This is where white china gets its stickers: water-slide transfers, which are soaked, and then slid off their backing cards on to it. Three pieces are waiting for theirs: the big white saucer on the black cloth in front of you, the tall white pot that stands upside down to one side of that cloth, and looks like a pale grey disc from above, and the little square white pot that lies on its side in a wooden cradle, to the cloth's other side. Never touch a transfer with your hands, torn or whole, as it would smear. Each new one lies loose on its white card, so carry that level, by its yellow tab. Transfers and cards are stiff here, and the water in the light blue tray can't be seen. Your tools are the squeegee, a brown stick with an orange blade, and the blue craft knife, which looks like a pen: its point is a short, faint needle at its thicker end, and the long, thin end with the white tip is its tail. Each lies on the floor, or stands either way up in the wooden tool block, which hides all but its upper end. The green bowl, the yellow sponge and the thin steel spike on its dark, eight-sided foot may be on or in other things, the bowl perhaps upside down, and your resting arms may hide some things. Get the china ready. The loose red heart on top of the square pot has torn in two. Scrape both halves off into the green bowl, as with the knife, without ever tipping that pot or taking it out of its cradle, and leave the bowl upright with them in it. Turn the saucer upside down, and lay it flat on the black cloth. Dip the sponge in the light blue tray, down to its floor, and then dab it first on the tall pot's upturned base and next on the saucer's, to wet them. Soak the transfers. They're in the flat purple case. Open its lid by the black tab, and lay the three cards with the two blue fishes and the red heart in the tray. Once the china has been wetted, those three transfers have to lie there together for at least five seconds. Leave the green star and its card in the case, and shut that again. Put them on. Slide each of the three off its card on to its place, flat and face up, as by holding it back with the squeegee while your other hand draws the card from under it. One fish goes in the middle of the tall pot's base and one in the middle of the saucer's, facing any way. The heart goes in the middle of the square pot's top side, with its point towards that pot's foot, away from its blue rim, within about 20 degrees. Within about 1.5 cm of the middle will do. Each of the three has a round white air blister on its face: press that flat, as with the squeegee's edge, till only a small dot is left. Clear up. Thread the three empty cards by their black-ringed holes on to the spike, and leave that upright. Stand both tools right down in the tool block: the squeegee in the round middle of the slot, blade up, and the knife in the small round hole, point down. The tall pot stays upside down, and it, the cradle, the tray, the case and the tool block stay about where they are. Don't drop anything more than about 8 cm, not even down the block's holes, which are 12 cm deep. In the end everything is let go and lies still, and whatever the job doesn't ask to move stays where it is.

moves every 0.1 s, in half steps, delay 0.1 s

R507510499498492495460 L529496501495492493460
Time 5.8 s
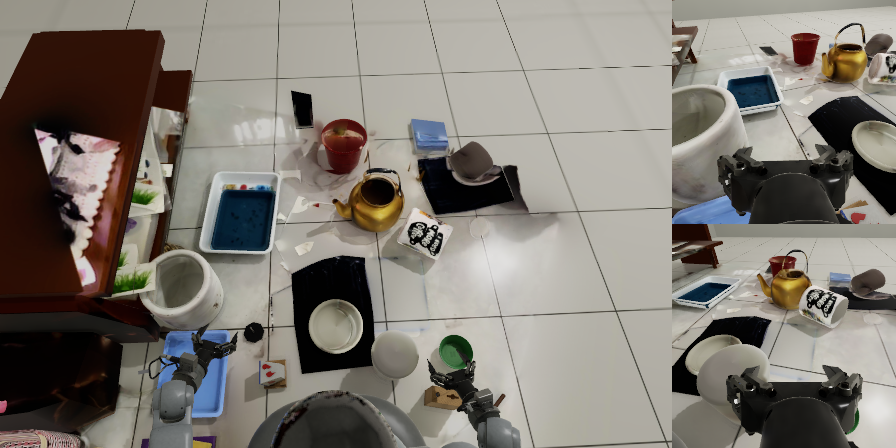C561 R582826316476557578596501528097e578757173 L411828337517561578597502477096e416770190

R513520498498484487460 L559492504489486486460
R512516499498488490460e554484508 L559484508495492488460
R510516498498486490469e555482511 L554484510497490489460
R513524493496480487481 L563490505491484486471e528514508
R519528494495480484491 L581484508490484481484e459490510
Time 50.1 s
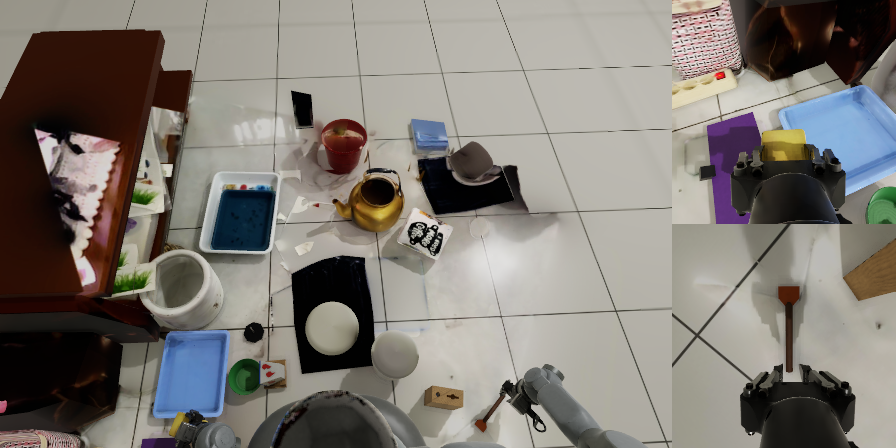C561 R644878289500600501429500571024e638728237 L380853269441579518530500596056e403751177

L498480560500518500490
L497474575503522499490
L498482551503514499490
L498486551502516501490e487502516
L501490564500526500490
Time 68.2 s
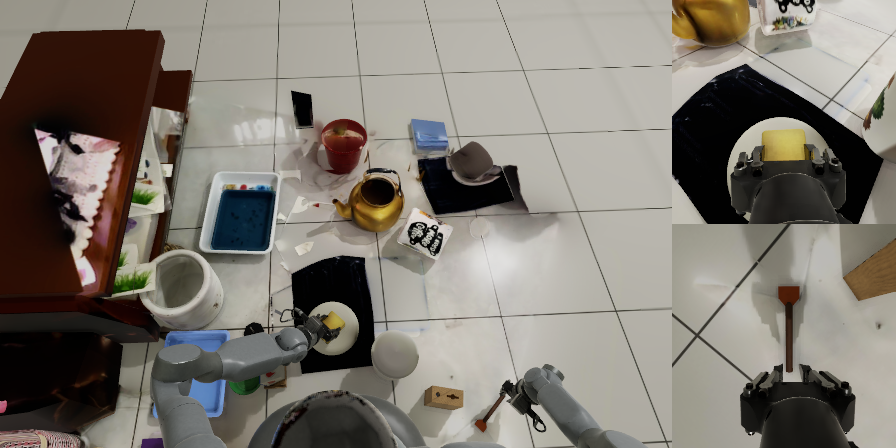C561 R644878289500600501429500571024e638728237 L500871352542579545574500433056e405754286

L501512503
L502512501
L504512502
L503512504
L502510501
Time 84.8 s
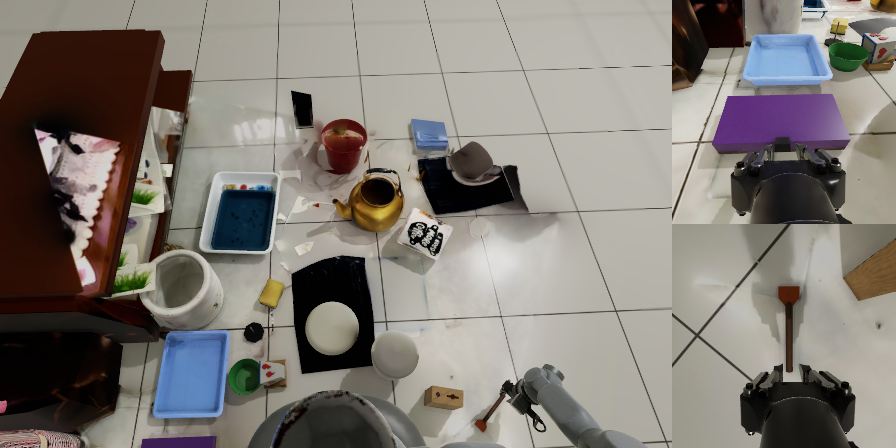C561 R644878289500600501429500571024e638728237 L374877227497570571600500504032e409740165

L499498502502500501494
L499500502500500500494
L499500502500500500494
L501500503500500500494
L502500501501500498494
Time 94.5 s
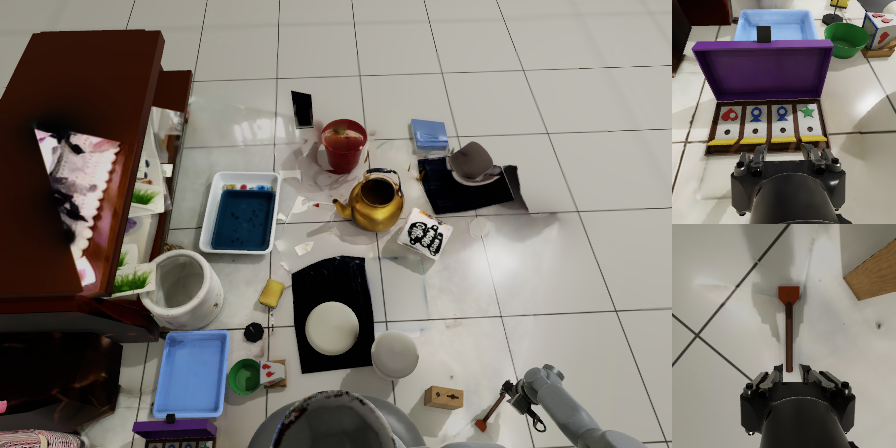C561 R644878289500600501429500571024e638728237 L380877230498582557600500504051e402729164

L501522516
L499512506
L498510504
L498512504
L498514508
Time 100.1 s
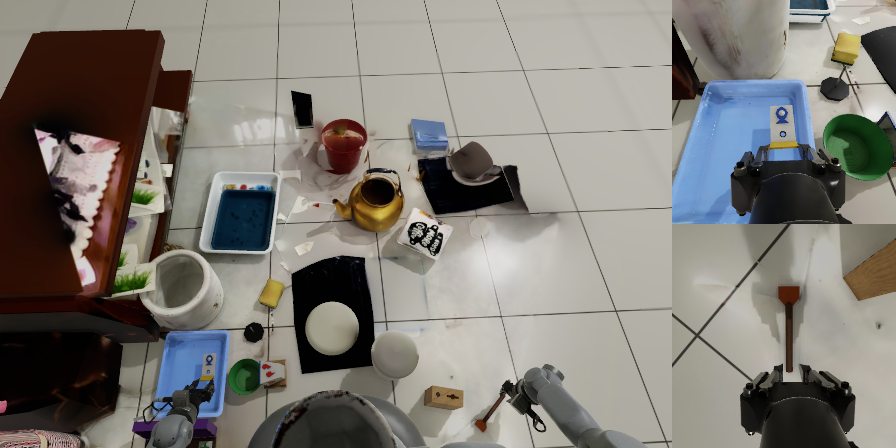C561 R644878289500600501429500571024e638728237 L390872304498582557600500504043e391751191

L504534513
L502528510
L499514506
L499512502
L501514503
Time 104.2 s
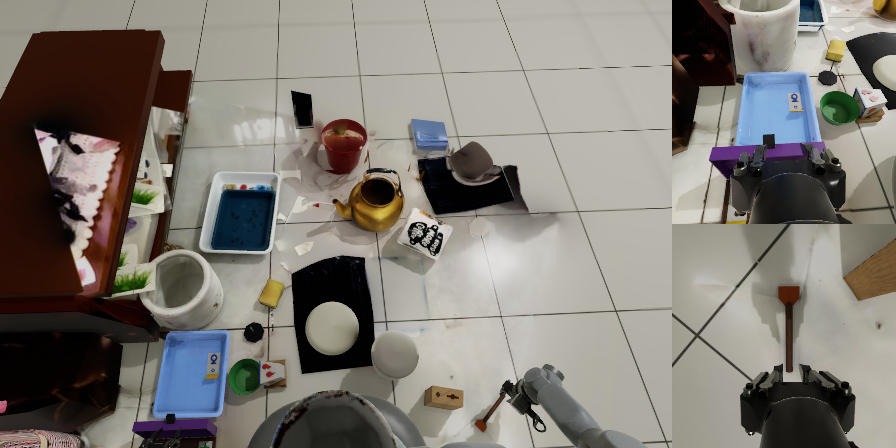C561 R644878289500600501429500571024e638728237 L377841261499582557600500503052e396710162

L479510446e523492482
L473518425e526492480
L480512451
L482522457
L483534451500498500500
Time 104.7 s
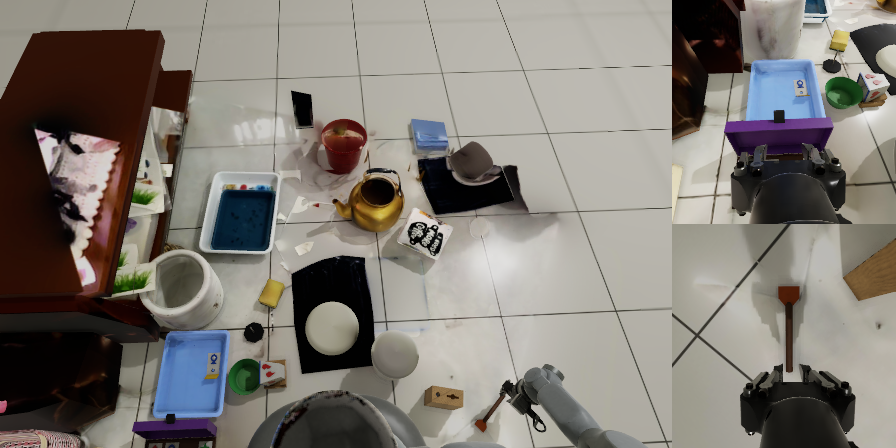C561 R644878289500600501429500571024e638728237 L373844250499582558600500502052e400709160

L479546437
L486532457
L488538467
L488550467
L485562456
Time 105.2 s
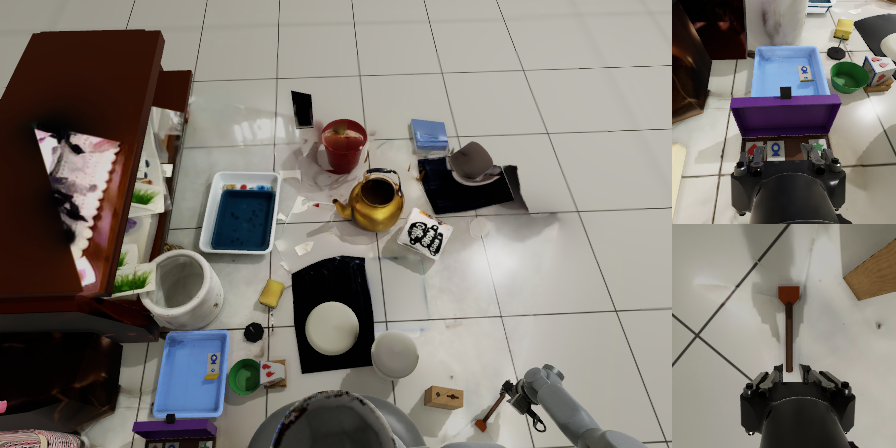C561 R644878289500600501429500571024e638728237 L370854239498582558600500503052e401714160

L488544467
L490544472
L491548477
L491550473
L492540476
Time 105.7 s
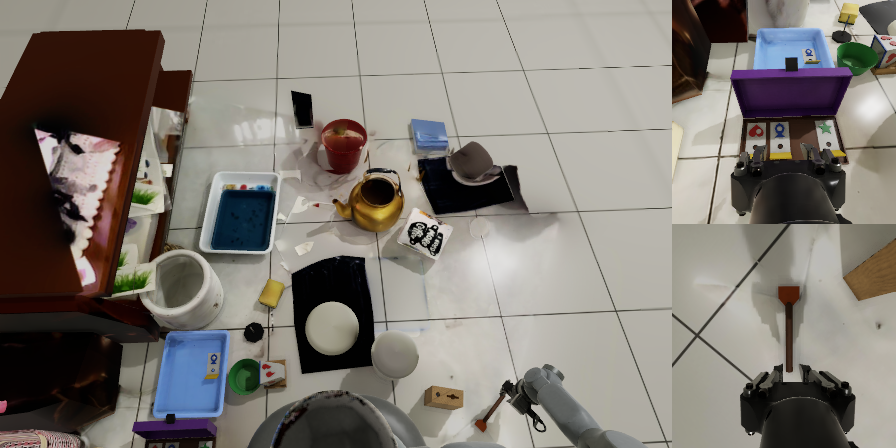C561 R644878289500600501429500571024e638728237 L367866231498582557600500504052e402723162

L495526484
L497522492
L499522497
L501522498
L499518497
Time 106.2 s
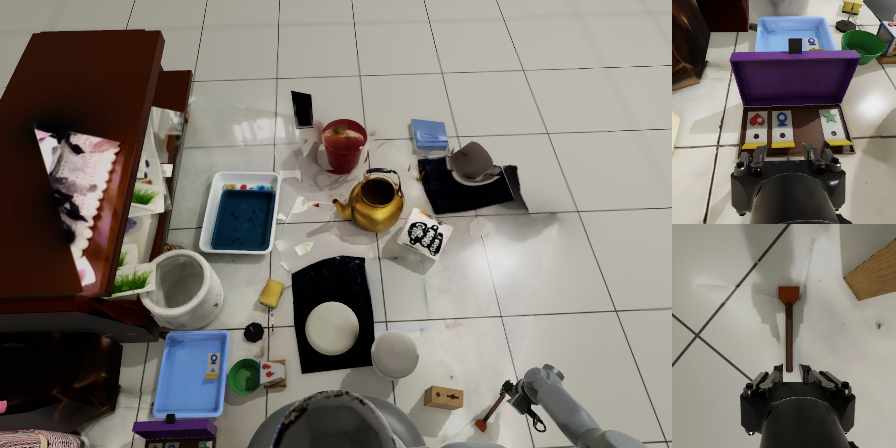C561 R644878289500600501429500571024e638728237 L366872229498582557600500504052e402729163

L499516497
L501516498
L501516498
L501512498
L500506500
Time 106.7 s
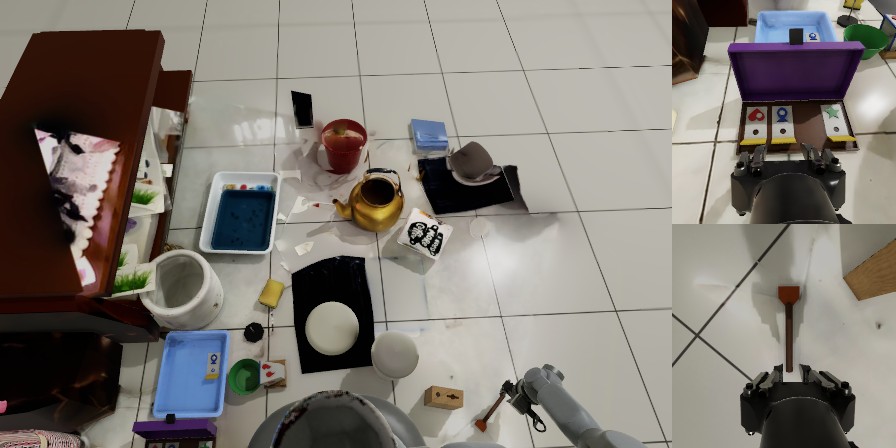C561 R644878289500600501429500571024e638728237 L366875229498582557600500504052e402732165

hold
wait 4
L500512509
L501522516
L501522516
L499512506
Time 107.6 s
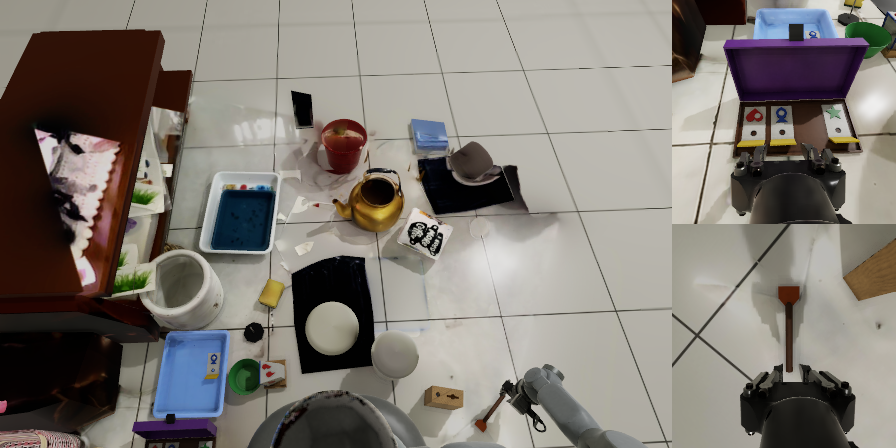C561 R644878289500600501429500571024e638728237 L366879231498582558600500504052e402735166

L498510504
L496512507
L497512510
L498512508
L498512508
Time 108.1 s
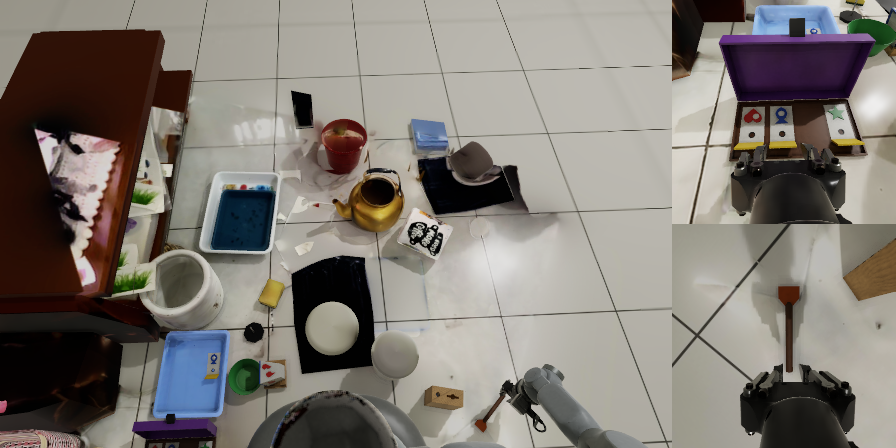C561 R644878289500600501429500571024e638728237 L367881233498582557600499504052e402738168

L496512507
L496506503500498500482
L498502499500498500482
L499500497500498500487
L498500499499500502491
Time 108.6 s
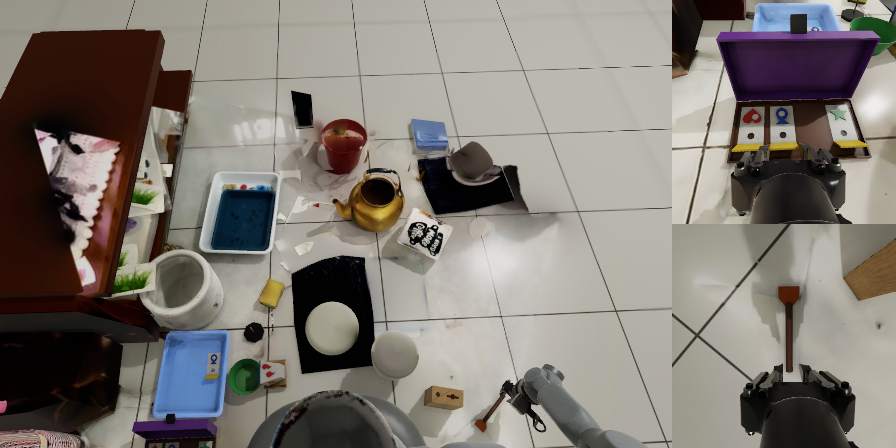C561 R644878289500600501429500571024e638728237 L366883234498582557600499504043e402740169

L498500499499500502491
L498500499500500500491
hold
hold
hold
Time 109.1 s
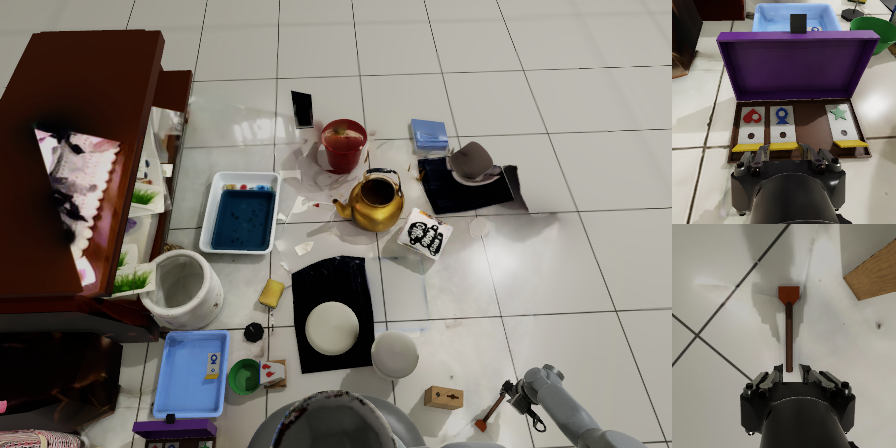C561 R644878289500600501429500571024e638728237 L366883234498582557600500504043e402738168

hold
L499464497
L500430496
L500398500
L504384509
L504378509
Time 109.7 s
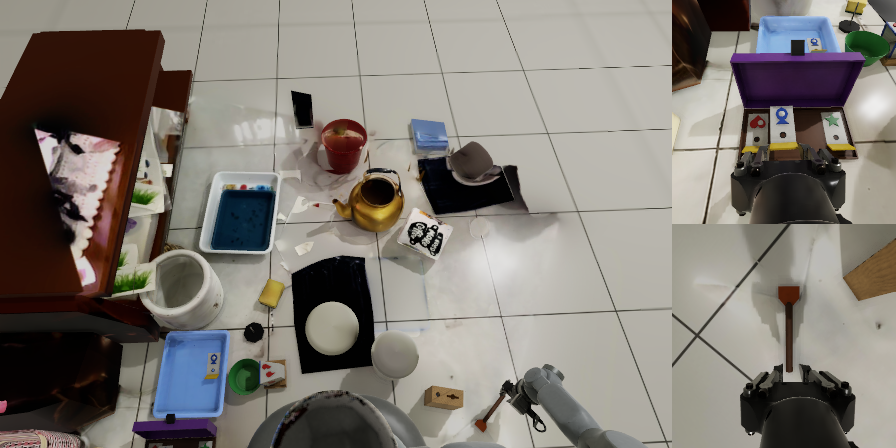C561 R644878289500600501429500571024e638728237 L366865231497582556600500505043e402723162

L504378509
L507380517
L509382525e523410478
L513420552e514452489
L511458574
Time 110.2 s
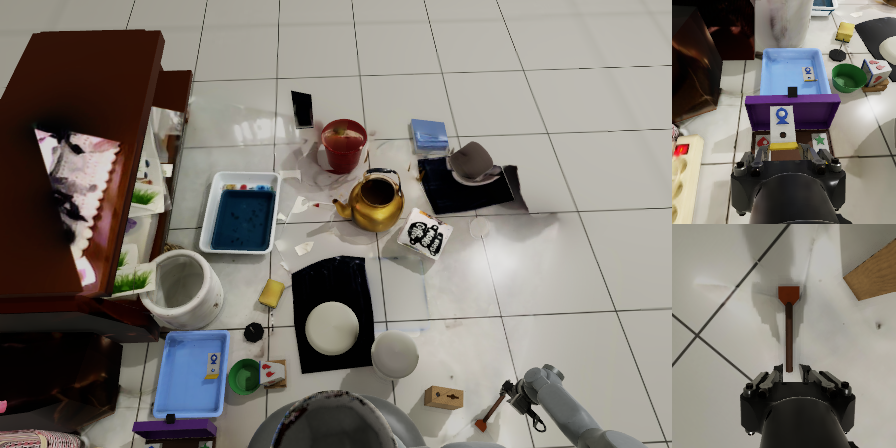C561 R644878289500600501429500571024e638728237 L366839235497583556600500505043e403702157

L515474584
L510482555
L512490556
L509498565
L514494586
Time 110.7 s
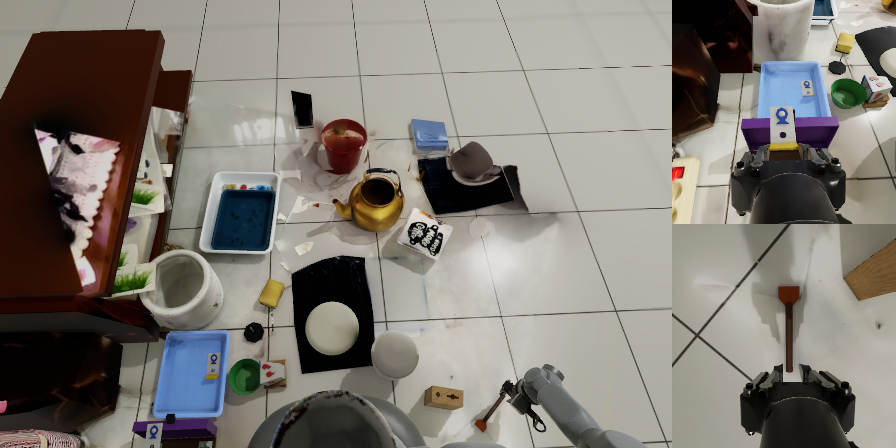C561 R644878289500600501429500571024e638728237 L368836250497582556600500505043e400703159

L510494559
L511496557
L509500565
L516498583e481542519
L512500556e492532511
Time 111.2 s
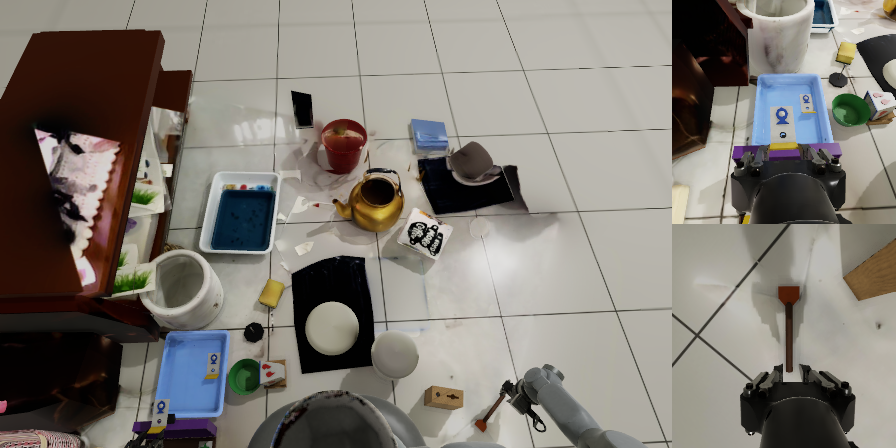C561 R644878289500600501429500571024e638728237 L370836266497582557600500505043e394710164

L511510553
L510522559
L510526571
L506518546
L506528537
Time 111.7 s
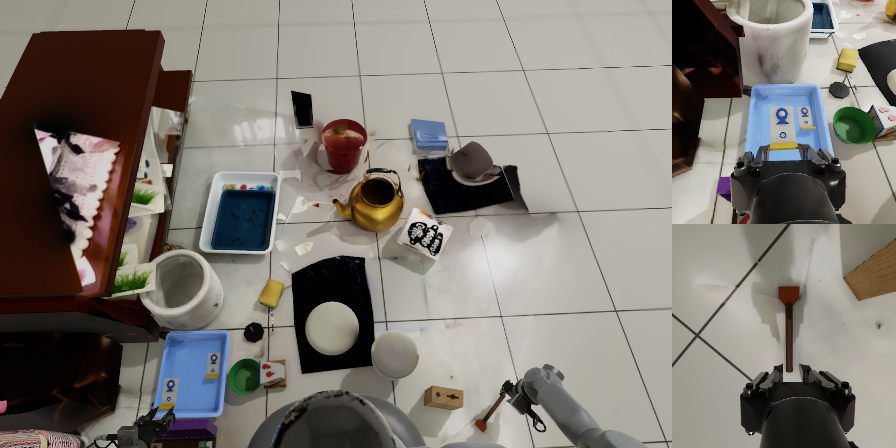C561 R644878289500600501429500571024e638728237 L372841281498582558600500504043e390720170

L506546541
L507552551
L503536533
L501540528
L501554532
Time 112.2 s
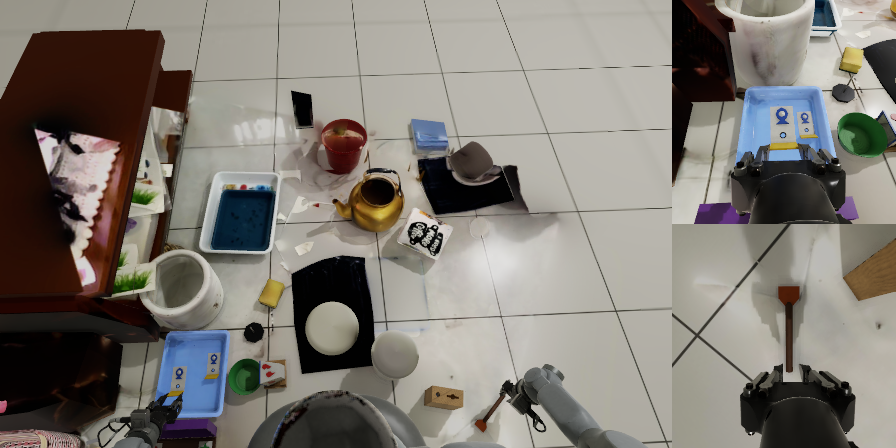C561 R644878289500600501429500571024e638728237 L374852290498582557600500504043e387731178

L504560540
L500540527
L500540527
L500552534
L504558540
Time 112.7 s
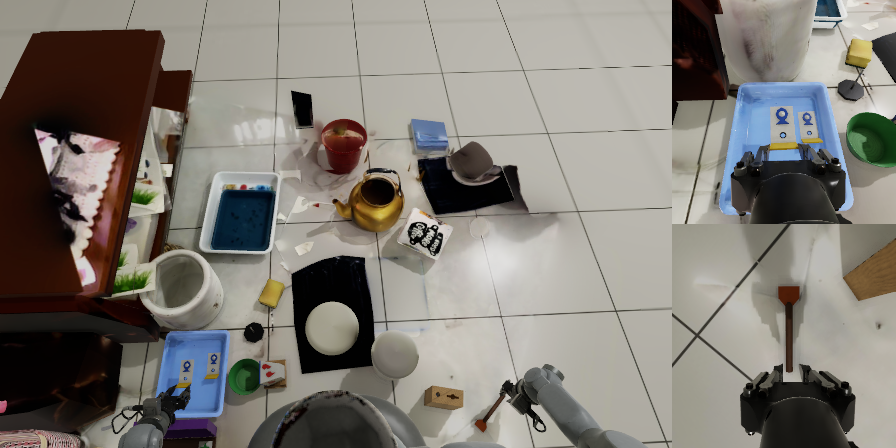C561 R644878289500600501429500571024e638728237 L375864299498582558600500504043e387742187

L503544524
L502538517
L501538516
L501536516
L501530512
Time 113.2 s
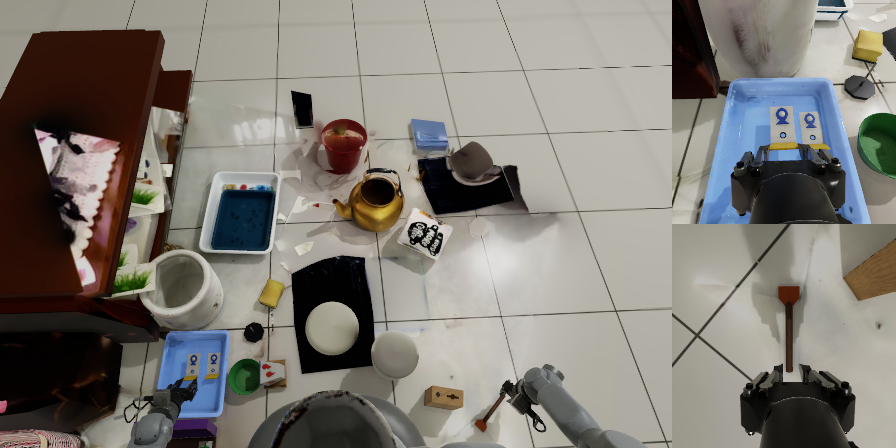C561 R644878289500600501429500571024e638728237 L375875305498582557600500504043e389752194

L501520507
L501516503
L499516502
L502516501
L502514501
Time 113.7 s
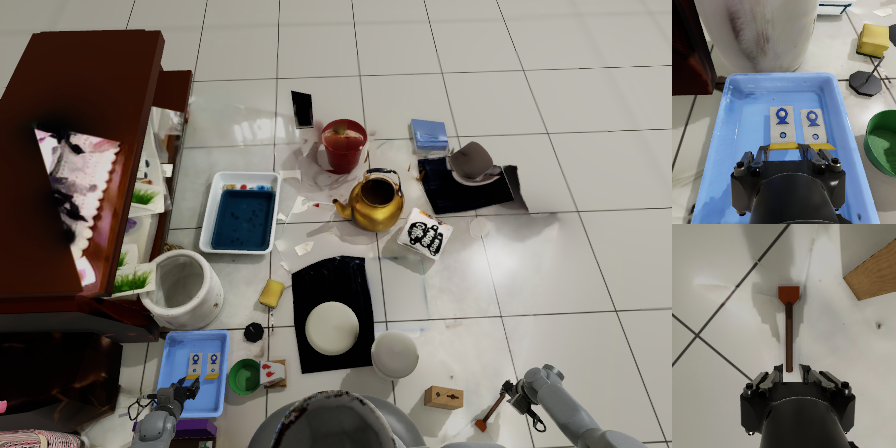C561 R644878289500600501429500571024e638728237 L375880306498582557600500504043e390755197

L502514501
L500516500
L500512500
L500504500500502500514
L501500503500502500509
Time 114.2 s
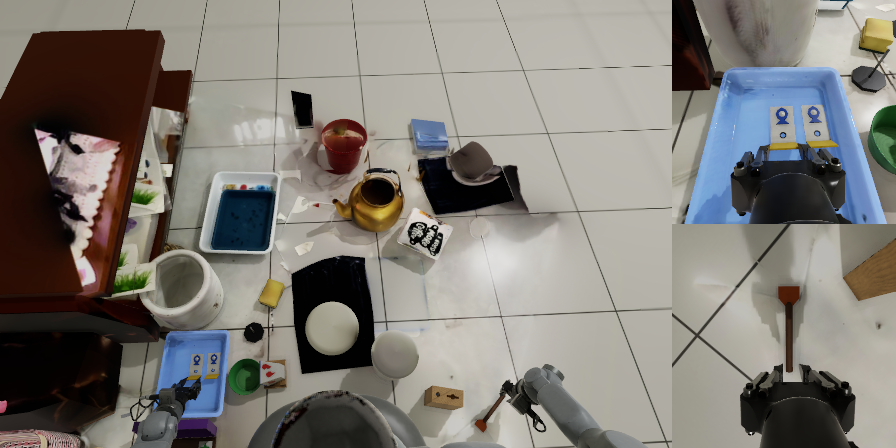C561 R644878289500600501429500571024e638728237 L376883305498582557600500504045e391757198

L499500502500502500506e508506497
Le509506496
hold
hold
hold
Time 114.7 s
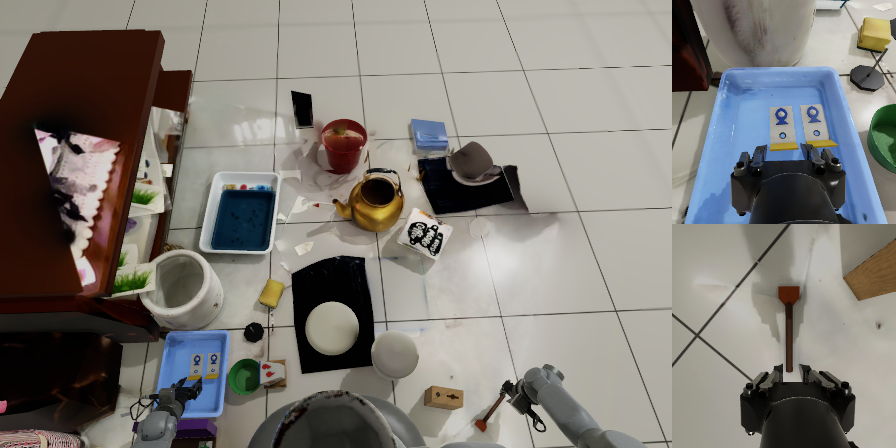C561 R644878289500600501429500571024e638728237 L375883306498582557600500503052e391755196

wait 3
L500470482
L499440463
L494412456
L493396461
L490392459
L491392457
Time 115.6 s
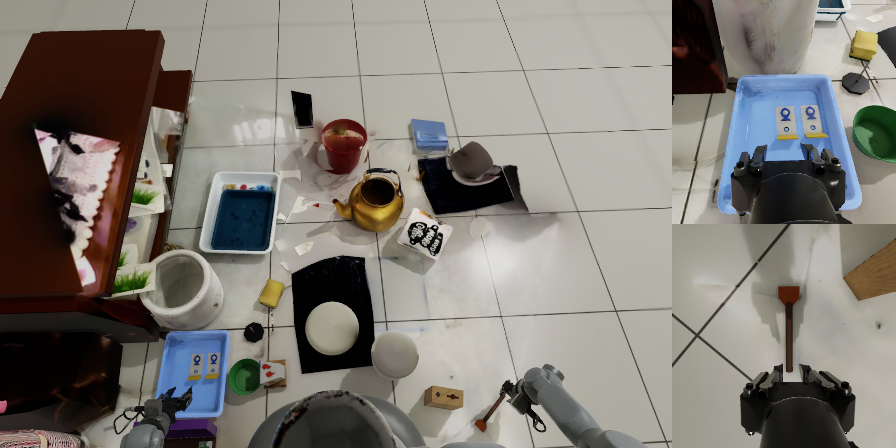C561 R644878289500600501429500571024e638728237 L373862294498582557600500504052e388740184

L487400446e509416435
L486408436e521418434
L481438432
L482462439
L482472439
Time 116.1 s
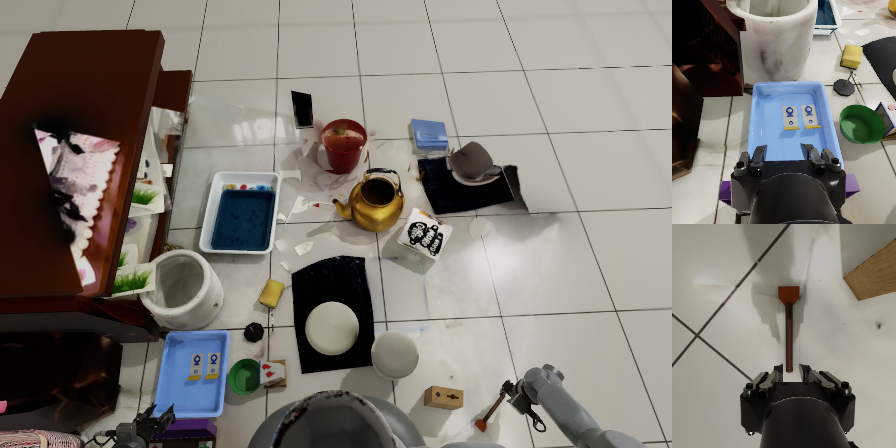C561 R644878289500600501429500571024e638728237 L368844277499582557600500503052e391722170

L487482460
L486492457
L483494446
L474500424
L481500450
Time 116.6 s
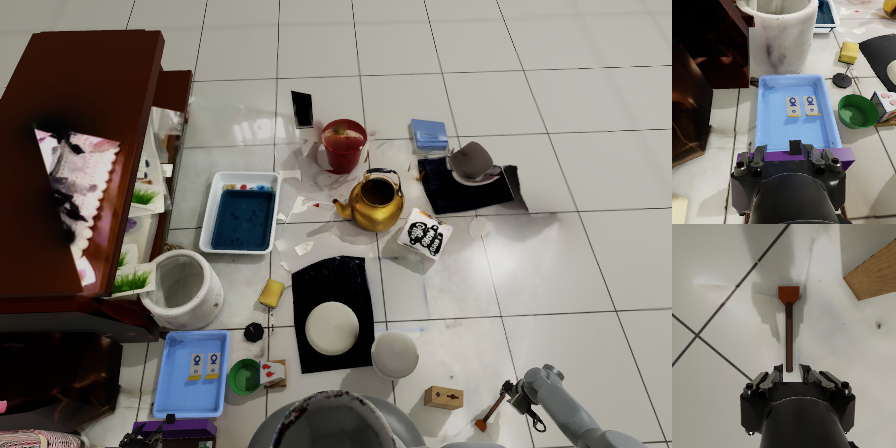C561 R644878289500600501429500571024e638728237 L364841264499582558600499503052e395715164

L482506452
L482510443
L474518424e523496482
L482514448e518500487
L482522457499496502500
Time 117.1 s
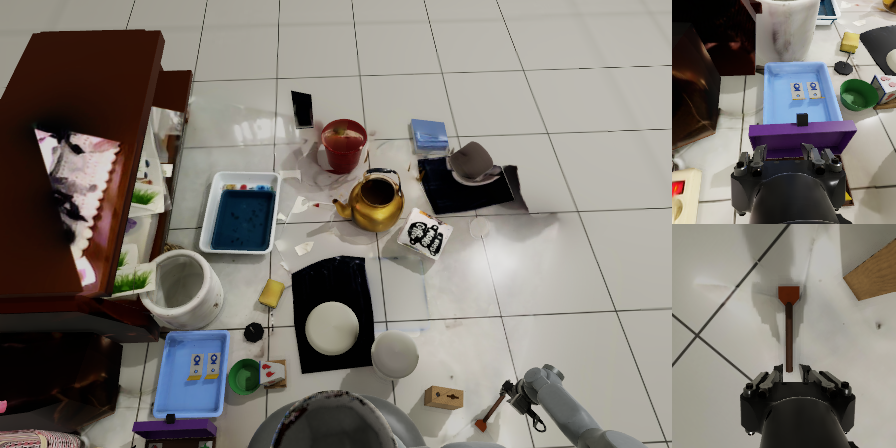C561 R644878289500600501429500571024e638728237 L360843249499582557600499503052e398713161

L483532455
L483546437
L486532457
L487538464
L489550465
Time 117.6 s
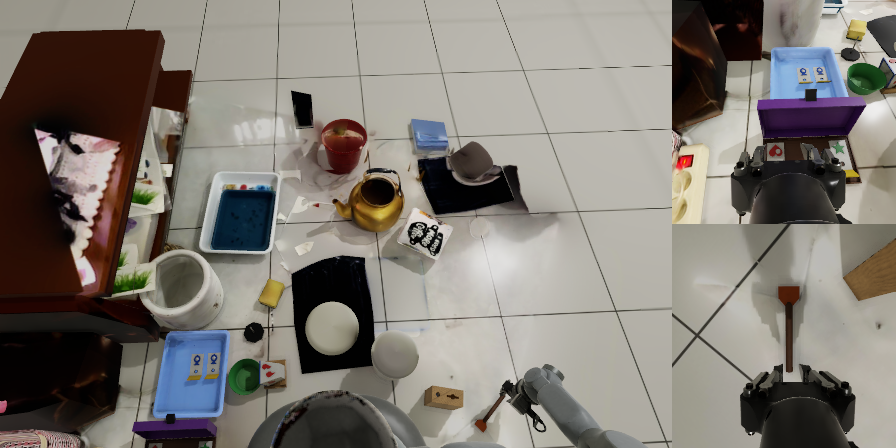C561 R644878289500600501429500571024e638728237 L356851240498582558600500504052e400718161

L486562454
L489542469
L490542472
L492548476
L492550471
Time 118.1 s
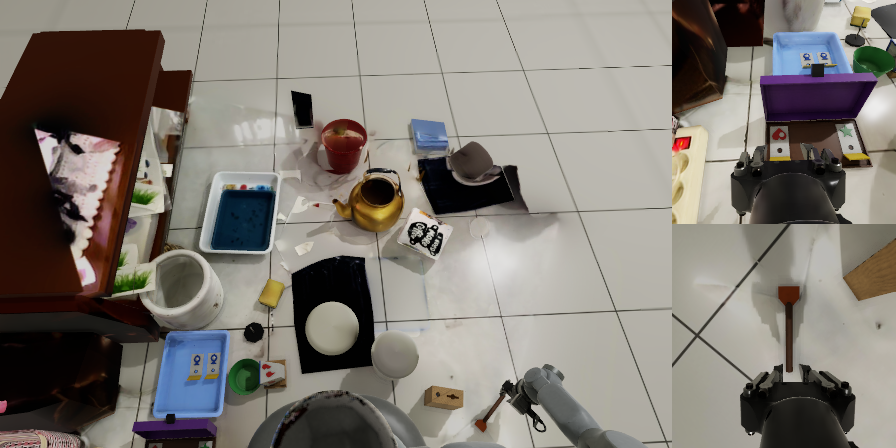C561 R644878289500600501429500571024e638728237 L354864232498582558600500504052e400726164

L492540476
L493526483
L496522491
L498522495
L500522496
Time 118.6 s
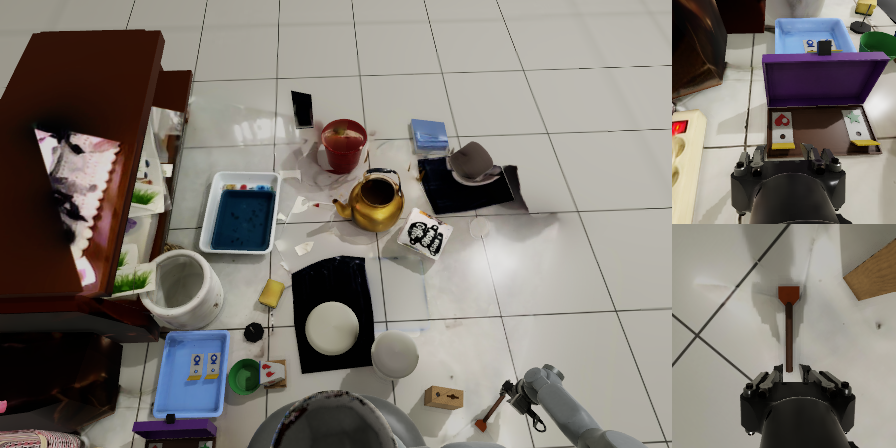C561 R644878289500600501429500571024e638728237 L352871229497582557600500504052e400733167

L500518496
L500516496
L501516498
L501516498
L501512498
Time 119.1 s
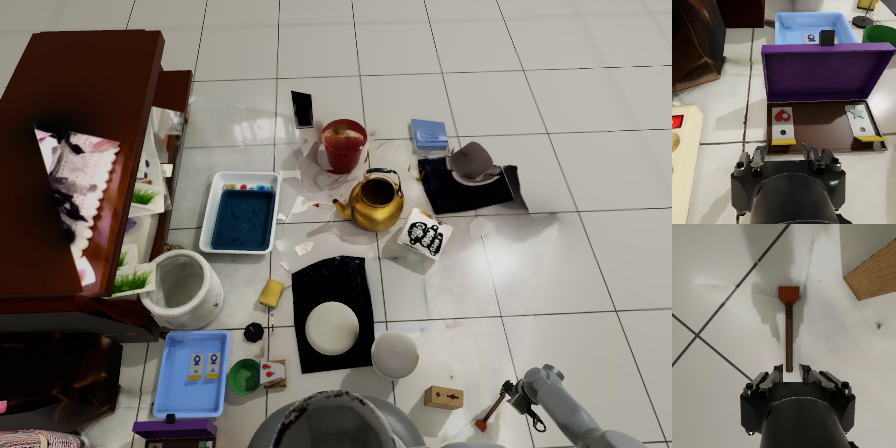C561 R644878289500600501429500571024e638728237 L352875229497582557600500504052e400736168

L499506497
hold
hold
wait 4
L501512507
L502520514
